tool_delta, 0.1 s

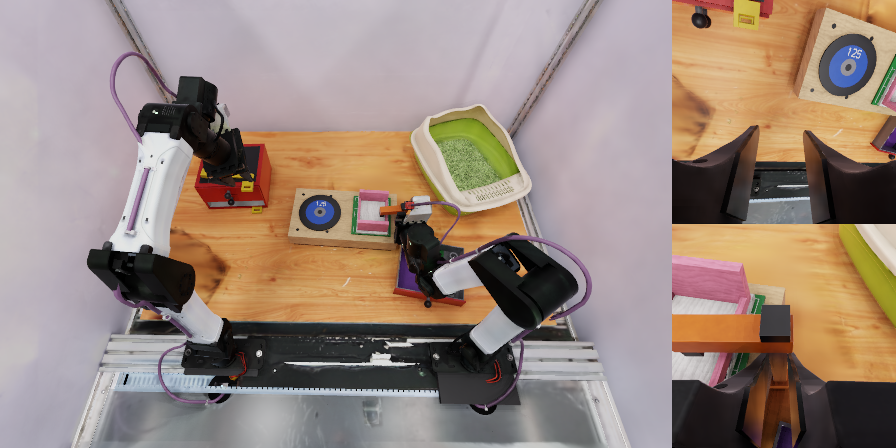R 174 774 471, -8 20 98, 100 -1 8, 14. L -235 582 466, 11 90 43, 97 -20 17, 39. Camera 854, -1 86 50, 100 2 0

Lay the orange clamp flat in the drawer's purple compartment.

R501523500500500500486 L500500500500500500501
